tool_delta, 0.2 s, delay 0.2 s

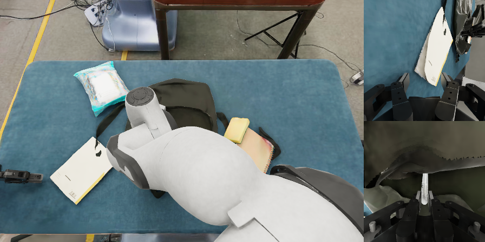R -118 811 232, -3 99 -13, 96 -1 -28, 12. L -512 802 124, 84 54 1, 54 -84 1, 55. Camera 851, -1 92 39, 100 1 0

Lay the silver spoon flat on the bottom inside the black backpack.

R517499503499504500488 L500500500500500500500
